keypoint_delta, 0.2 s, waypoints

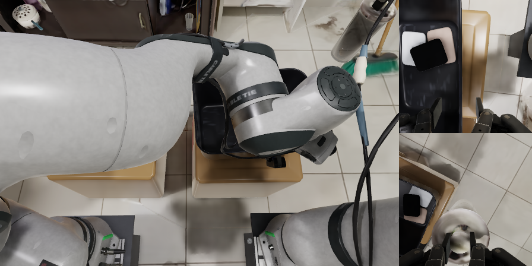R 461 432 534, 0 100 0, 88 0 48, 29. L 191 632 230, -1 99 12, 8 12 -99, 52. Camera 862, 3 92 39, 100 -3 0

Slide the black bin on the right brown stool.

R500500500526500514474500486 L499567509502499494501500503
